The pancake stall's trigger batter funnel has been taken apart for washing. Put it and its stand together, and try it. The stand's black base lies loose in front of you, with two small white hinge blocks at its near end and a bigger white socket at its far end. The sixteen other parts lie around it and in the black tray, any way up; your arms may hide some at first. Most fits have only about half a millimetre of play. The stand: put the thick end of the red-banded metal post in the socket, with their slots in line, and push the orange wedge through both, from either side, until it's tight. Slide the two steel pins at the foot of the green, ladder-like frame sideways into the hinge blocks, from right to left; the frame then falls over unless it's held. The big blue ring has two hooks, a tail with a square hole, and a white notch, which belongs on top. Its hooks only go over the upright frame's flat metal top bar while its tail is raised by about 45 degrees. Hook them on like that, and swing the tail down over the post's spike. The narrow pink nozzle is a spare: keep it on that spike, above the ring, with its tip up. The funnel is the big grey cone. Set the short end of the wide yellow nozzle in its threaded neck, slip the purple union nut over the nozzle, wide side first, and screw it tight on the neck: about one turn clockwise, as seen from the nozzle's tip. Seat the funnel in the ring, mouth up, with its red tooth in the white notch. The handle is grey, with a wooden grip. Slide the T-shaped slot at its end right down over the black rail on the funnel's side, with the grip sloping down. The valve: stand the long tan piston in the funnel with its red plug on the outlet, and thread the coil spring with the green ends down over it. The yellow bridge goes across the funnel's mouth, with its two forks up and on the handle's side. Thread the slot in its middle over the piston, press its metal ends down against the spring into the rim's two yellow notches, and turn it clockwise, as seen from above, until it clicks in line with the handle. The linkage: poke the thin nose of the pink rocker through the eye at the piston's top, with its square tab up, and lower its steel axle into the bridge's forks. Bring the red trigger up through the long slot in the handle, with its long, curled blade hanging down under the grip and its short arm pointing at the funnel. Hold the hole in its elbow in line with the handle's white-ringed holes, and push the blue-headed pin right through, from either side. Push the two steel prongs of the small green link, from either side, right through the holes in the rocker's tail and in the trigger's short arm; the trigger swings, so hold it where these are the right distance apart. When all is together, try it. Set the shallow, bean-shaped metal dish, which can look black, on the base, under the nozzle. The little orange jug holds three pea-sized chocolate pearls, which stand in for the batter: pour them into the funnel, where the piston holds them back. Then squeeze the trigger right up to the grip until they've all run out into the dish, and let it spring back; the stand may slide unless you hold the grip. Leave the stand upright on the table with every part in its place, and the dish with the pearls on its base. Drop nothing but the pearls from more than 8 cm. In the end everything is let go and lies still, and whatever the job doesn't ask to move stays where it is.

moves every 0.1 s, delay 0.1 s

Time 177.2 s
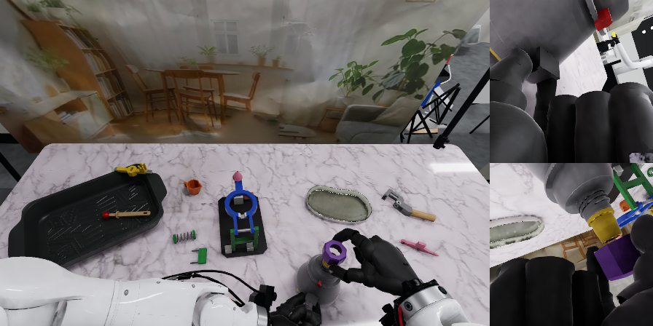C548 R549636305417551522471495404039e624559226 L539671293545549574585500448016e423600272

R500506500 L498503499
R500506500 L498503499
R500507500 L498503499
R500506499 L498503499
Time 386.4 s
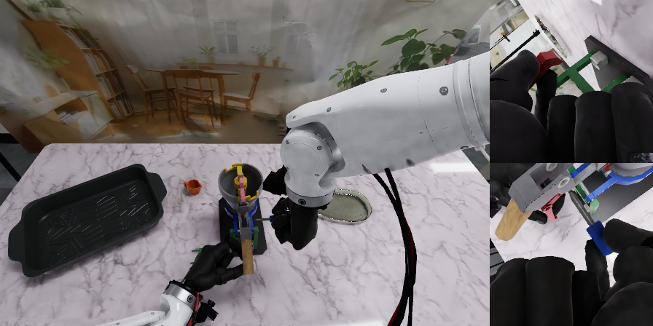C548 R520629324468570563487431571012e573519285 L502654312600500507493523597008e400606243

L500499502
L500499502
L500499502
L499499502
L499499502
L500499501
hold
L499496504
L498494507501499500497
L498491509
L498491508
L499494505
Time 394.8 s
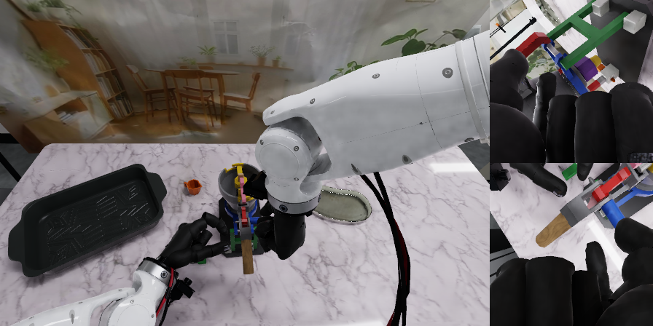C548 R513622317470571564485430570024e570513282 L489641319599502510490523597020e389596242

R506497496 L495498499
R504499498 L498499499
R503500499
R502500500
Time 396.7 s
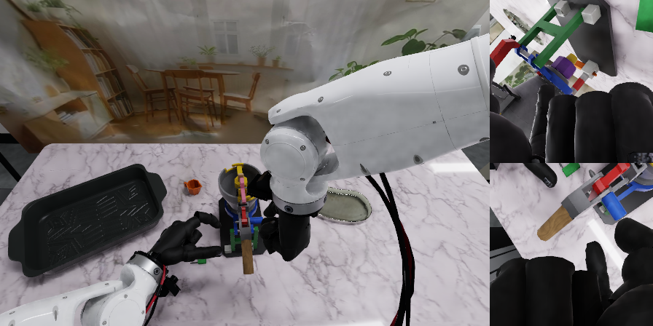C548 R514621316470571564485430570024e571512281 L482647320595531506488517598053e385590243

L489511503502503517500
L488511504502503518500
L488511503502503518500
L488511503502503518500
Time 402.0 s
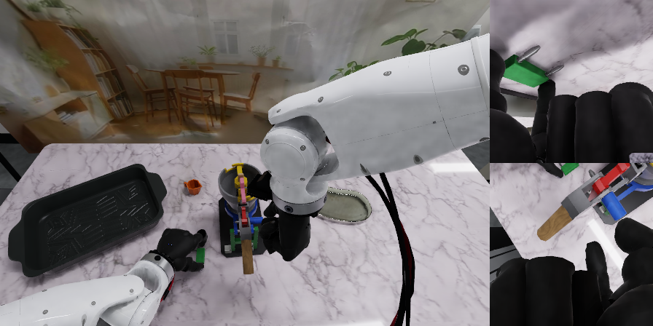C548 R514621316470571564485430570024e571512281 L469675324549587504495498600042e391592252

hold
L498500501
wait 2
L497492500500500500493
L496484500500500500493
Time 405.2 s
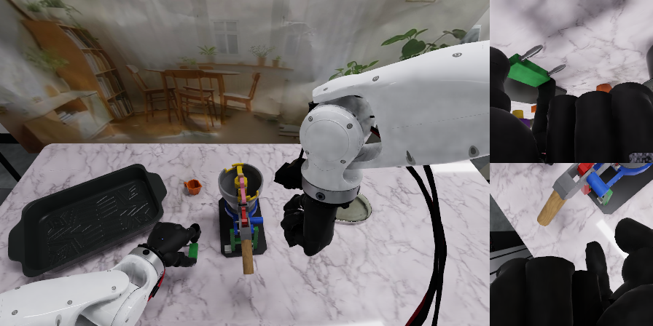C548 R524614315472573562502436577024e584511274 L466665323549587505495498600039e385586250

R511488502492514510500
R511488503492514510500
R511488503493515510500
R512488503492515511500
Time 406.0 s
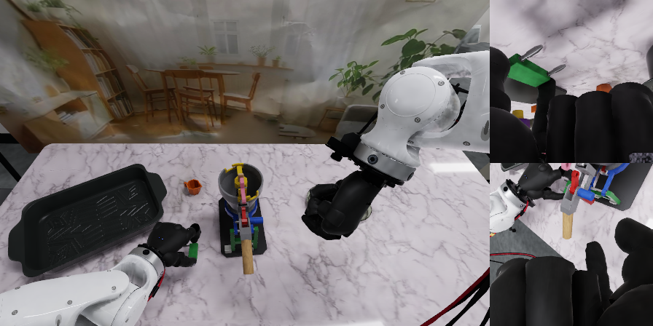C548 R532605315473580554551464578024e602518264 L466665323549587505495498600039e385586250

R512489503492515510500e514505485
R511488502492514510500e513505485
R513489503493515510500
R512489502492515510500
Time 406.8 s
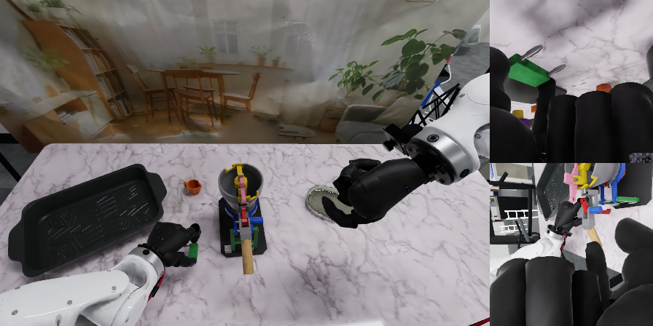C548 R541595316470583547585501553024e615527250 L466665323549587505495498600039e385586250

R509490501491514510500e510511484
R507491500491513511500
R506494500490512511500
R504495500489511511500
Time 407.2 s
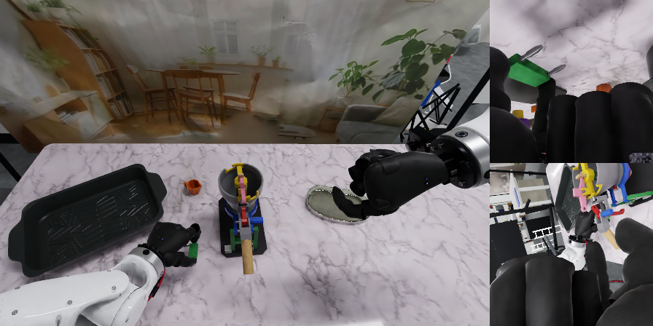C548 R544592316465585541592521534024e619533244 L466665323549587505495498600039e385586250

R503496501489511511500
R502499501488511511500
R501500500487510511500
R500501499487509511500
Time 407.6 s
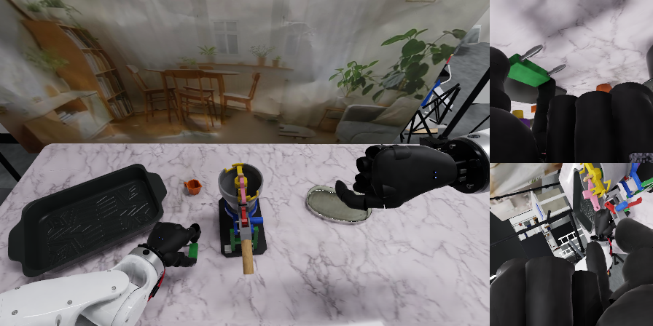C548 R544590316457584532590541515024e621537241 L466665323549587505495498600039e385586250

R499501499487509511500
R499502499487509511500
R498502499490506509500 L499495501501500499490e498501494
R499502499494504505500 L498491501503501498490e496499492
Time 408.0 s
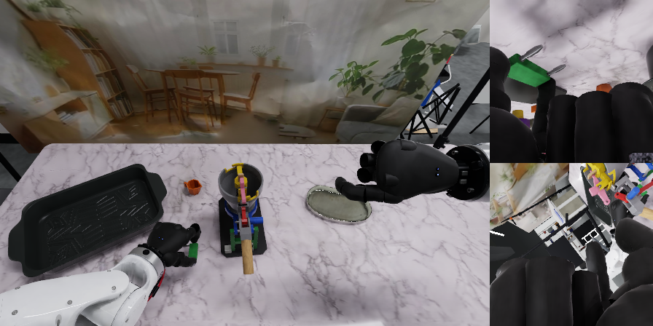C548 R544590316447582523583555497024e622541239 L466664323549587505495497600039e385586249

R499501500496503503500 L498491499503501498490
R499500500497502503500 L499493499502501498490
R499501499497502503500 L500493499502502498490
R500501499497502503500e502507496 L499493499
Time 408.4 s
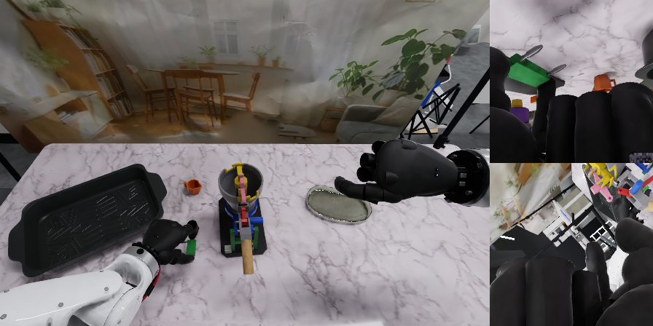C548 R544589316444580521581558492024e622542238 L465661324551585508497493600039e383585247

R500501499496502503500 L499493499502501498490
R499500501497502502500 L500493500502501498490
L499498499
hold
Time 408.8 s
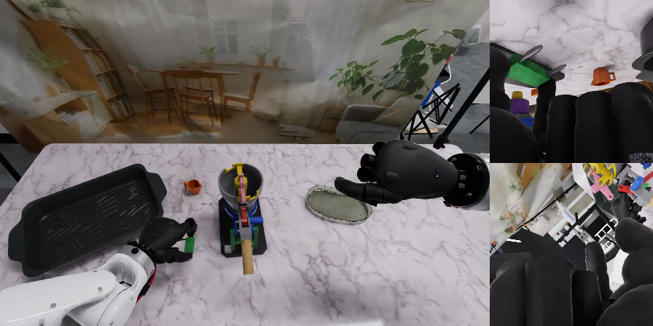C548 R543590315442579519579560488024e623544237 L465658324553585509498491600039e382583246

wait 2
R499499499495504505500 L498487500504502497490
R498499499490508510500 L496474500508505494490
R498501498487508512500 L493468501509505493490
R498501497487508512500 L492469501509504493490
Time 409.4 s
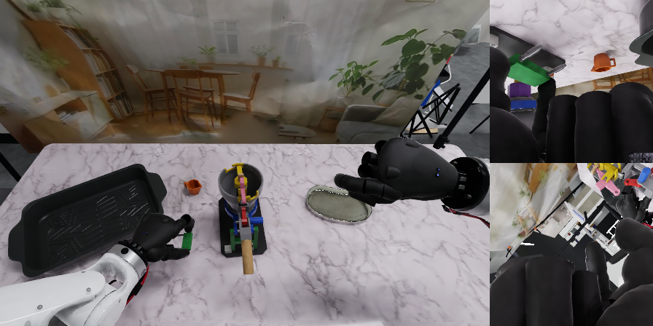C548 R543589316434574516569567473024e624547235 L463650324559580513502482598039e379579243

R498501497487508511500 L492468501509504493490
R497501497487508512500 L493469501509505494490
R496501498487508512500 L494469501510505495490
R497502497487509511500 L495470501510505495490
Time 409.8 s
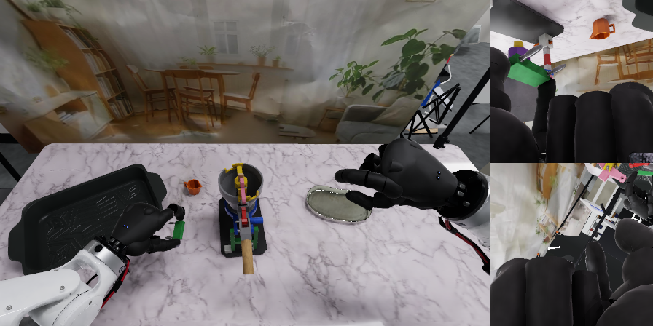C548 R542589315424564511553571453024e624551230 L461637324567572520506468595039e376574239

R497501497487509511500 L498471501510504496490
R496499497487508512500 L501473501511504498490
R496500497487508512500 L505474499511504499490
R496500497487508512500 L507476499511503501490
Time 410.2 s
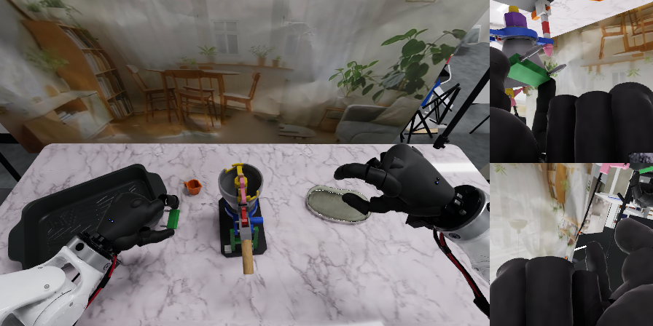C548 R541588315416553510533567434024e624557224 L461626324571565526510454588039e374571237

R497500497487508512500 L510477499512503502490
R497500497488508512500 L513477499513503503490
R496500498488509512500 L514478499513502504490
R496500497487508512500 L515478498513503503490
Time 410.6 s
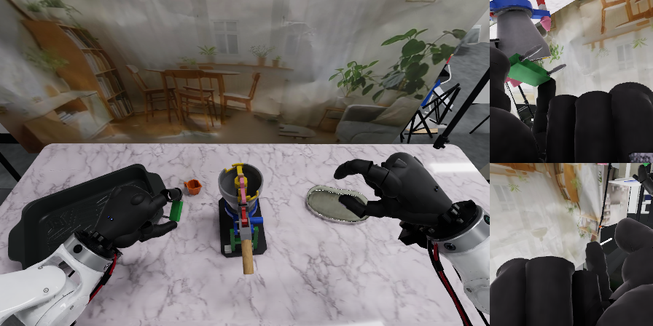C548 R540588314409539514513557419024e624561218 L465617324569564535516439578039e374570237

R496500496487508512500 L515479498512503503490
R496500498487509511500e498502490 L514480499512502504490
R495499498487508511500e499500493 L515480498512502504490
R495499497488507512500 L515480498512503504490
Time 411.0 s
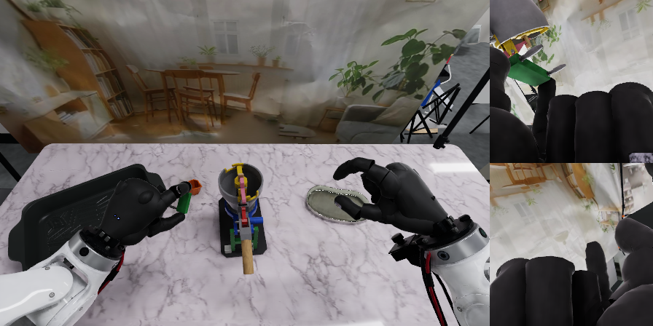C548 R539588314405526519493541409024e623563213 L471608323566560544523427565038e375571239

R495500498489508513500 L515480498512503503490e503507501
R494503499489508513500 L514481499512502503490e503508502
R491505500490506514500 L516483499511501502490
R489506501491505515500 L518485500511501501490
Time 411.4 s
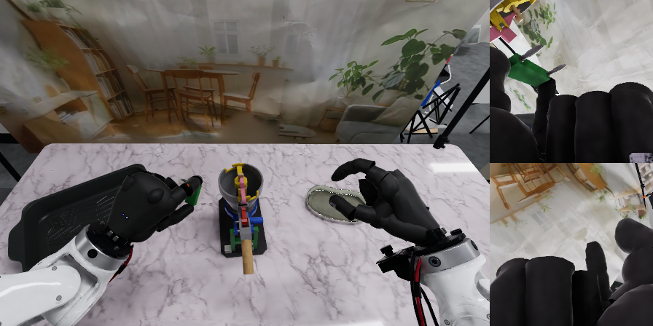C548 R537588314404510527475523406024e622567213 L477601322565555552529419551038e376574241

R487510502492505515500 L522488500510501499490
R486510504493505516500e483553486 L523492502509500498490
R485511506493505518500 L526497503507500496490
R486513507494505518500 L528500503507499494490
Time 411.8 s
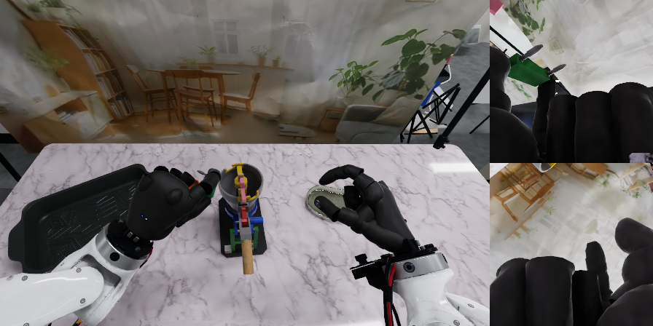C548 R532592316406491534465505406024e617580214 L486596323567545559526411538038e381582246

R486514507494505518500 L531504503506499493490
R486514507494505517500 L533507503505499492490
R487513506494505516500 L530507504505499492490e532538504
R490512506495504514500e471529493 L525507503504499493490e530535498
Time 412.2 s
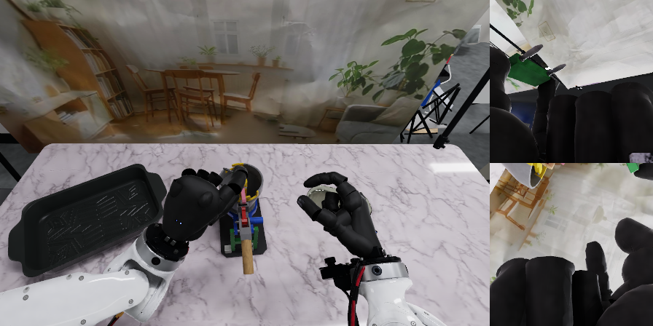C548 R527596318414471542459488409024e606597210 L499597324571532563516406530038e391593251

R492510505496503511500e476522494 L518506505502498494490
R496507503498502506500 L510503503501499497490
R496506502499502504500 L509502502502499498490
R496506502498502505500 L510502502502499498490e515516493
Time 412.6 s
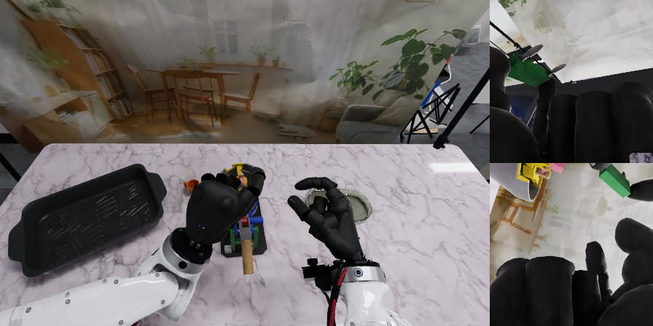C548 R524599319420463546458480411024e598604208 L505598325571526565509404527038e400602251

R495505502498501505500 L511502501501500498490e517517491
R496504502498501504500 L506503503500499497490
R497504502499502504500 L506502503501499498490
R497505502499502504500 L507502502501499498490
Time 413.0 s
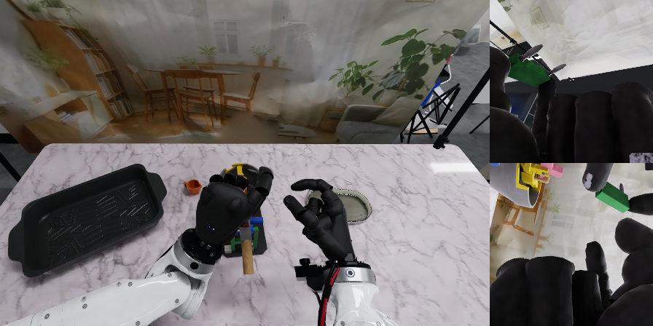C548 R523600320423458549458475413024e595607208 L508598325572522566506404526038e405607249

R497505502498501504500 L508502501502499498490e514512493
R497504502498501503500 L507502501e514512491
R498502501 L502503502
R500502500 L500501501
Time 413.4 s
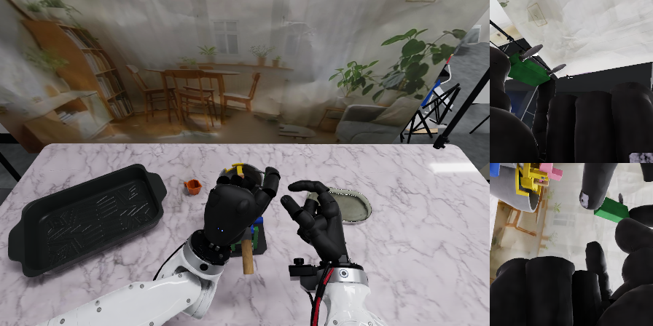C548 R522601321426456550458472414024e592609208 L511598326572520567504403524038e409610248

R500502500
hold
hold
hold
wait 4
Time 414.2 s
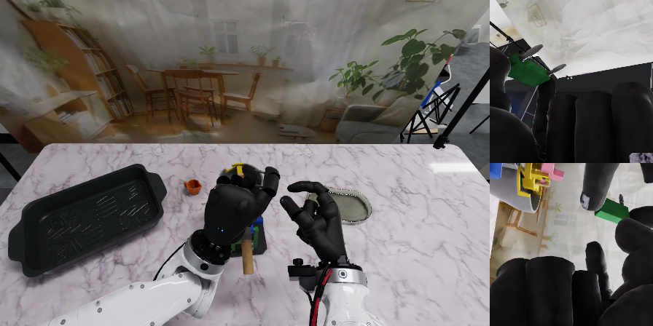C548 R522602321426456551458472414024e592609209 L511599326572520567504403524038e409610248

hold
R494498506500498499500
R488496510500497499500
R487495511500497499500
R492497506
R493498504
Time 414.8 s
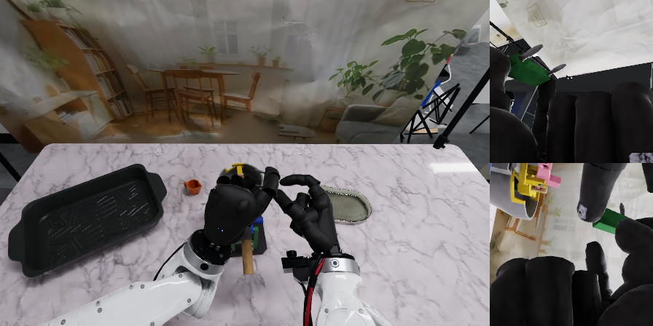C548 R518600324423458548460473413024e590611212 L511599326572520567504403524038e409610248

R492499504
R492498504
R493498503
R493499503
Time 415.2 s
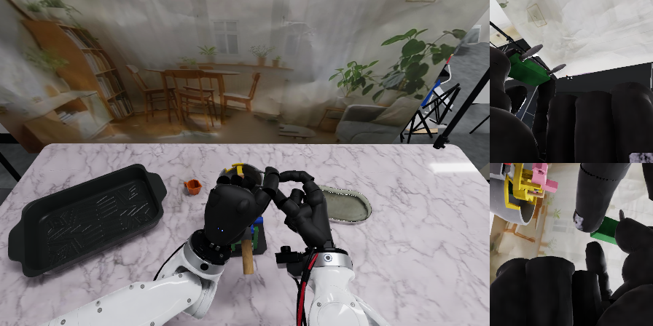C548 R515600325423458548460472413024e588613213 L511599326572520567504403524038e409610248

R493499503
R493499503
R495499502
R498499501
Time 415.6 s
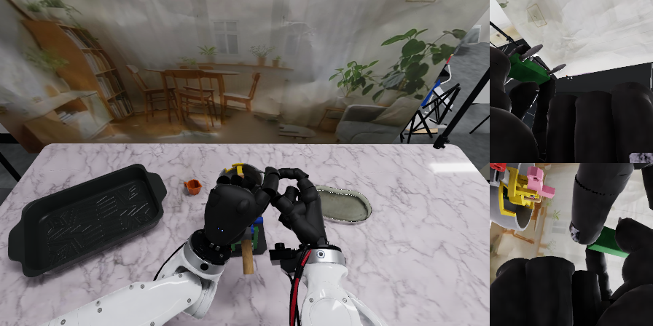C548 R513599327423457548460472413024e586614215 L511599326572520567504403524038e409610248

hold
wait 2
R500497500500500500492
R500495500500500501492
R500494500501500501494
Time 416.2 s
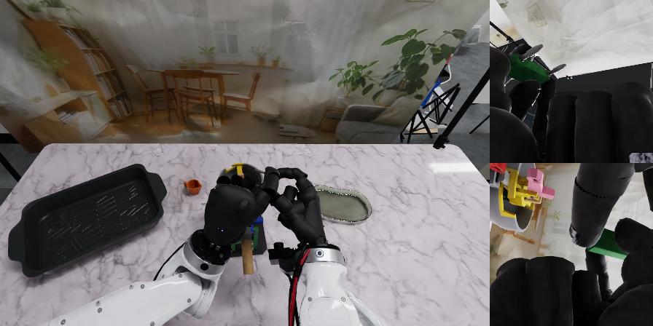C548 R512599327423458548460472413020e586614215 L511599326572520567504403524038e409610248

R501496501
R501497501500500500486
R500498500500500500487
hold
